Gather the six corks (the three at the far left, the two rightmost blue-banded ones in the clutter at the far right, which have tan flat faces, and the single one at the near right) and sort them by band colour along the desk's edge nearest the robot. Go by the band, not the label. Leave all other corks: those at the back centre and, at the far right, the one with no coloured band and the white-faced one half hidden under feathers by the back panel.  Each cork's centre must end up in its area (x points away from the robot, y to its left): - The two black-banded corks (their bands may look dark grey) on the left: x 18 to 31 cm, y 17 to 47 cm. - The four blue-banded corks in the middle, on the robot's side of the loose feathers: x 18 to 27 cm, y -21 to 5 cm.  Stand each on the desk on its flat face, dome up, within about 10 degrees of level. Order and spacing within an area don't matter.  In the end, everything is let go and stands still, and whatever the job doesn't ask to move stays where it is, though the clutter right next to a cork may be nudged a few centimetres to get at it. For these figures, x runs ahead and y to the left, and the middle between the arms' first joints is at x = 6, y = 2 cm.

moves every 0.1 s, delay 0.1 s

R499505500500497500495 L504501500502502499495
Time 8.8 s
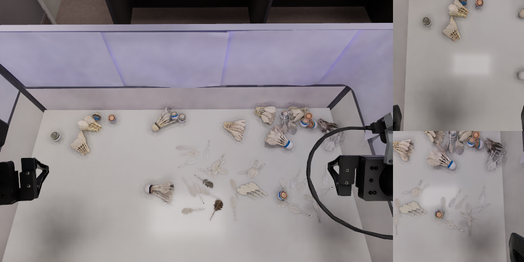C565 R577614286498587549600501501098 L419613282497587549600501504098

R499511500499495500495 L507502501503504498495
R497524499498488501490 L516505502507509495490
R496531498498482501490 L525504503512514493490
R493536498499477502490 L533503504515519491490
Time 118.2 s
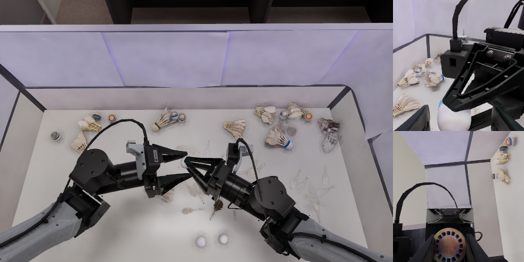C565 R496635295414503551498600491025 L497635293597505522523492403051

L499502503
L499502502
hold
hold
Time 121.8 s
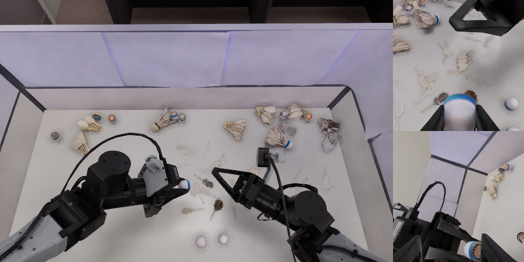C565 R514633289413496548516591538050 L495650280581555520531489406024

R514493493531495488500 L490530475493499529500
R514493492531495488500 L490531475493499530500
R514493492530495488500 L489535475492498531500
R513495492530495488500 L488539473491498532500
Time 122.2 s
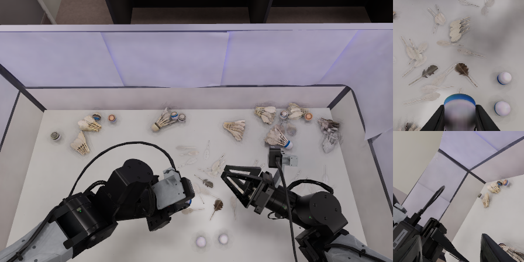C565 R519632288411492545523578559050 L496654274567572517533491406024

R512495492530495488500 L486539472491497531500
R512497492530495488500 L485536472491497531500
R512497492529495488500 L485533472491496531500
R512497492529495488500 L485531471491496530500
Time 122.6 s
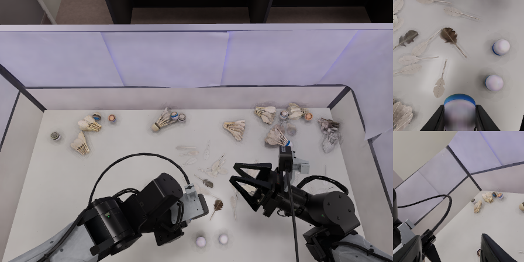C565 R523631287409490540528556578050 L496663265544589510535493407024

R512497492529495488500 L484531470491496530500
R511499492529495488500 L482532469491496531500
R511500492529495487500 L483531469491496530500
R510501492528495488500 L486532475493496526500
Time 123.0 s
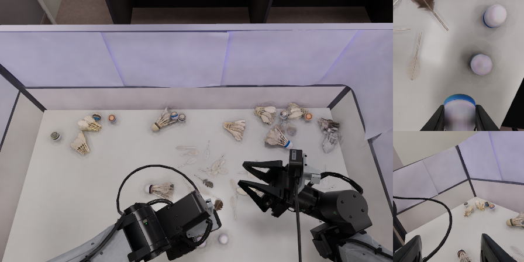C565 R528629286407489534530526592050 L496672256518598502538495407024

R509501492526496488500 L488531482494496522500
R506502494518496491500 L488523489496496516500
R504503495513497493500 L492519495498497511500
R502506497507497495500 L494516498499498507500
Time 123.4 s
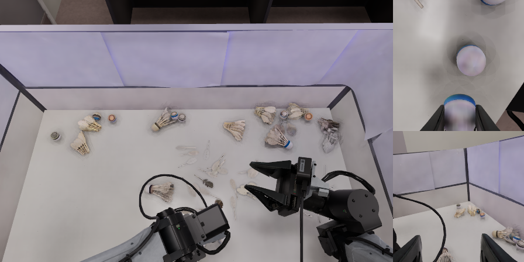C565 R529628284405488529529506596050 L496679253507600499540496409024

R502507499505498496500 L498516499499499506500
R502507500503498496500 L499516499499499505500
R502506501501499497500 L499514499499499504500
R502506501 L499512499499499503500
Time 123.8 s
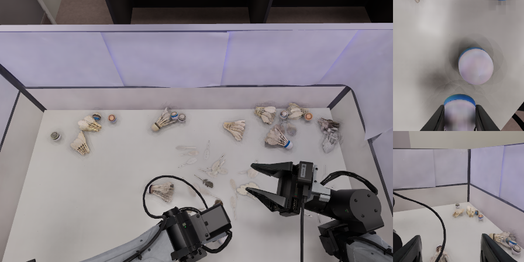C565 R530628284405489528528499596050 L496683253504600498541496409024

R501506502 L500512499500500503500
R501506502 L500512499500500503500
R501506502 L499512499499500504500
R501506502 L499510499499500503500
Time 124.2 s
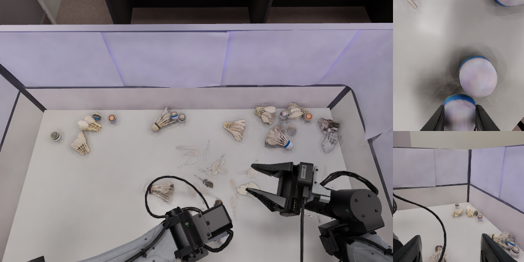C565 R530628284404489527528498596050 L497685254504600498541496409024

R501506502 L499508498499500503500
R501506502 L497507498499500503500
R501506502 L496506497499500503500
R501506502 L496505497499500503500
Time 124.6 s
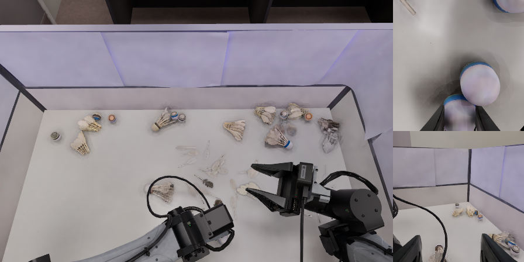C565 R530628284404490527528499596050 L498686254504600498541496409024

R501504502 L496505497499500504500
R500503501 L495505497499500504500
R500502501 L495505497499500504500
R500502501 L494506496499500504500
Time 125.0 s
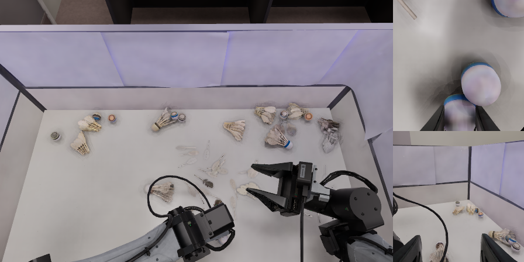C565 R530629284404491527527500596050 L499686254505600498541497409024

L494506496499500504500
L494506496499500504500
L494506496499500504500
R500501501 L494506496499500504500
L494505497499500504500
L495504498499500503500
L496502499
